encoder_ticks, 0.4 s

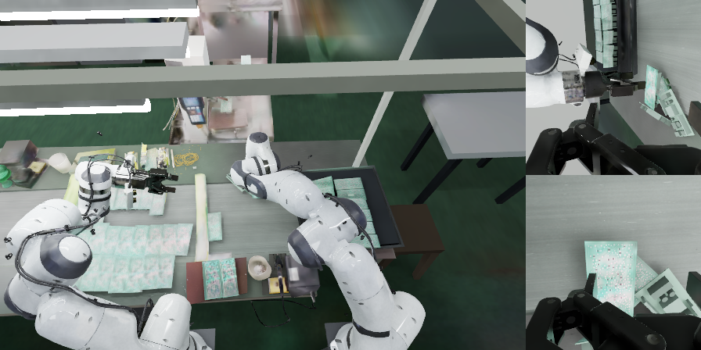R joints 40 43 -16 -84 18 127 17, 638 45 98, 1 8 -100, 3 100 8, 88. L joints 74 42 -55 -104 -32 100 31, 562 347 256, 0 -94 -34, 1 34 -94, 88. Camera -88 40 1250, 57 -3 -82, -4 -100 0
2505,2540,1863,1089,2254,3498,2244,88,2887,2522,1419,861,1679,3183,2395,88

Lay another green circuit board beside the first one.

2491,2561,1853,1125,2238,3474,2246,88,2887,2522,1419,861,1679,3183,2395,88
